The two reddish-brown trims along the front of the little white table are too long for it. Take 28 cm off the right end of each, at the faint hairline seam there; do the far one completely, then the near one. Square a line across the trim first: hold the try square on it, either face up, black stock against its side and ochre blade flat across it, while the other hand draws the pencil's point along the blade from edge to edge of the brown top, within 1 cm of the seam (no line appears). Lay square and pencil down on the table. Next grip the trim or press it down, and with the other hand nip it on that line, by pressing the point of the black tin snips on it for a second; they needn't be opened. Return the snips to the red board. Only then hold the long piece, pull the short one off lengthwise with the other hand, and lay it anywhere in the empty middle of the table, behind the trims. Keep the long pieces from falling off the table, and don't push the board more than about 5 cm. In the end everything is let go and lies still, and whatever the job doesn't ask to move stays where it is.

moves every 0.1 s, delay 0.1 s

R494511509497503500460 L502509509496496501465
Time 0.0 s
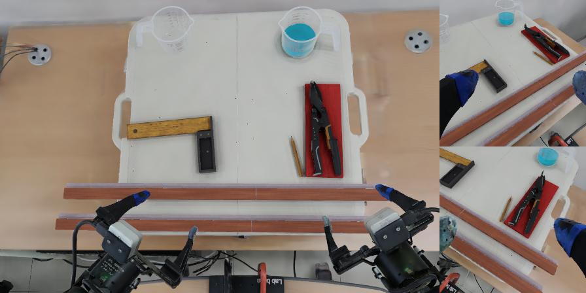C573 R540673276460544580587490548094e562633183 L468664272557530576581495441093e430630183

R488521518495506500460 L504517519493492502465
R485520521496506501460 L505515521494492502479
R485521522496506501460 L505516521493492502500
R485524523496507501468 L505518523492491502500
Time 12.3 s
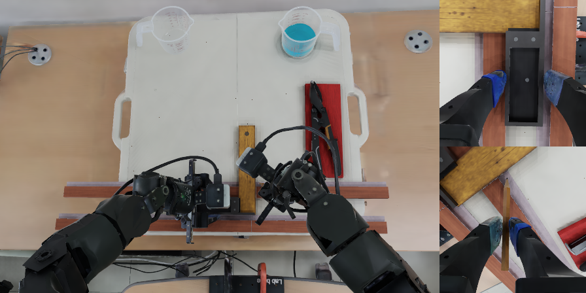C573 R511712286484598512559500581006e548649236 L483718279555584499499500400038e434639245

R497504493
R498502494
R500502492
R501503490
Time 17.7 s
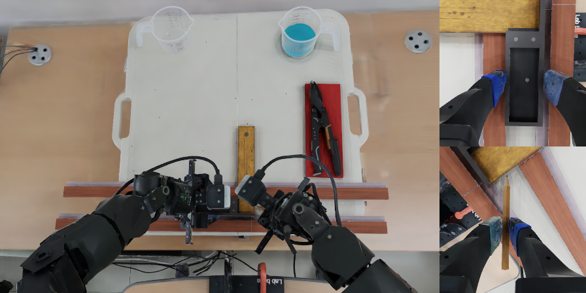C573 R511711274482598513558500581006e553650226 L481716279551586499498500400038e432638244

R511483511506506505495 L495472513500488497490
R509493517508508508495 L488482521500483497490
R507502522510510509495 L483491526501480497490
R508509522509511509495 L480498527500479497490
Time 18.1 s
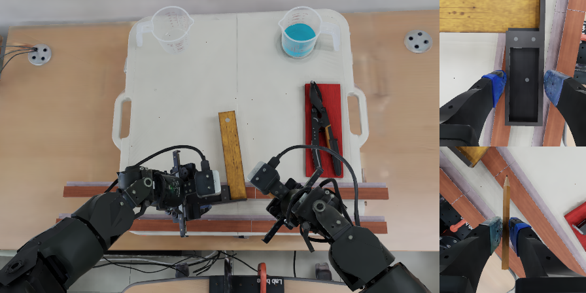C573 R513706282474593525565497576006e557649225 L478709285552585508516499401038e427636242

R509513522508511508495 L477502527500479498490e498496504
R510515523509511508495 L478503528500479498490e500496506
R507514523509511509495 L478501529501480498490
R505513522508511510495 L478500531502479498490
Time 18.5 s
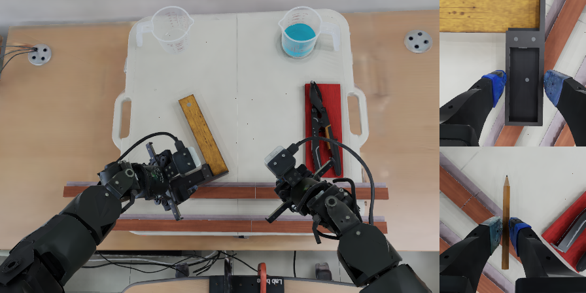C573 R515709293467583544576496565006e556649225 L467711294548585522544498410038e427636243

R505513523509510510495 L482500530501479497490
R506513525510510509495 L483500530501479497490
R506512527509511509495 L481500531502479497490
R503515515504507505495 L490506520501487498490
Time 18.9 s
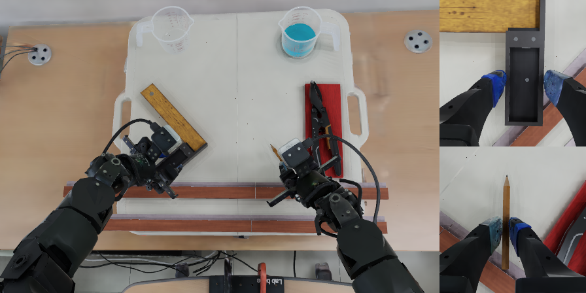C573 R517713303462570561584499553006e552650227 L458713305540585535568498427038e430637245

R501519504 L500512510501496498490
R499518498 L505512504
R499515497 L504510502
R498510497 L502505504
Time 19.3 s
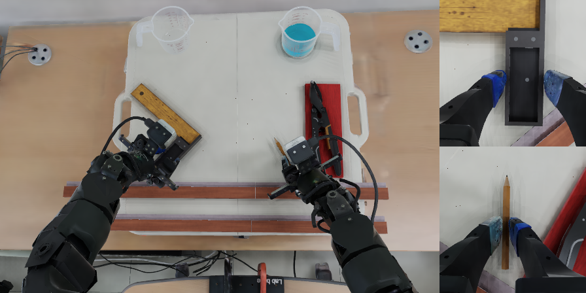C573 R519718306464567565587500549006e548650231 L456718308538584539574498432038e436638248

R498508498 L503502504
R497505498500499500515 L503500503501500499519
R497503498499499500515 L503499501501500499519
R498503497499499500511 L503499500501500499515
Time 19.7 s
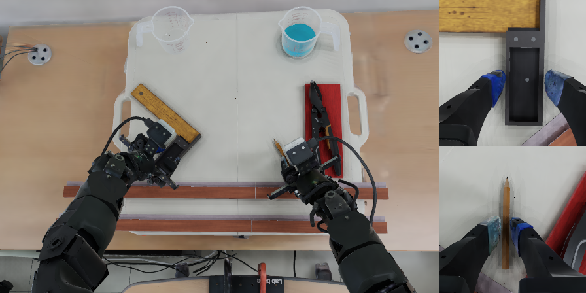C573 R519720307464567565587500549013e547650232 L456719309538584540574498433046e440639250

R498502497 L504498501
R499503497
R499503497
R499502497
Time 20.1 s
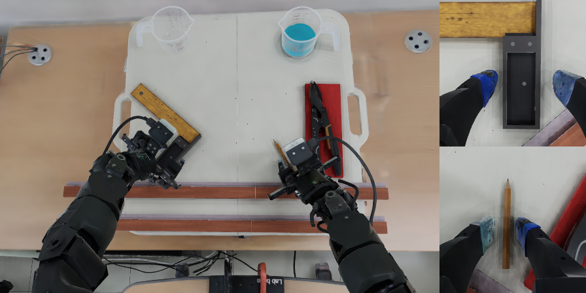C573 R518720306464567565587500549019e547650232 L457719309539583540574498432055e439639249

R500488497501502500500 L501489499500504501500
R502477496502505501500 L502479497501507502500
R509471498504511502540 L504475495502512504500
R517472499505516501540 L509477491502517505500
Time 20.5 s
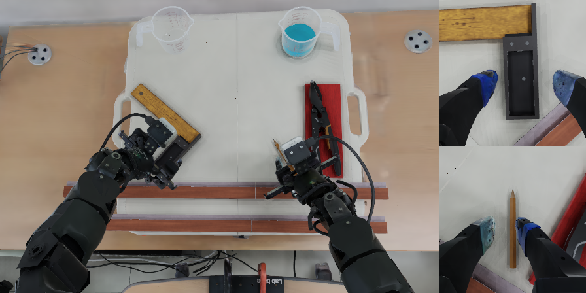C573 R517714306466565568589500545026e549651228 L457714308539584538569501428055e433637247

R523479500506517501540 L512483487502519505485
R528487501506517502523 L511489484502519506485
R536495503506517501511 L512495480502518507492
R538497505506517501500 L514497478502518507500
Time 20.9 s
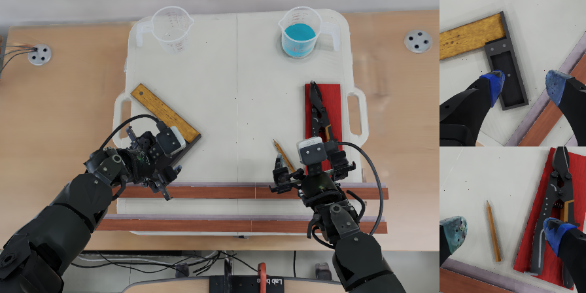C573 R527706308483556581598499521075e550652220 L461708302540587530546509412041e426633244

R539498504506518501500 L515499477501519506500
R538500503505518502500 L513501477501518506500
R523503500502511502500 L508500485501511504500
R509509499500504500500 L508500485501511504500
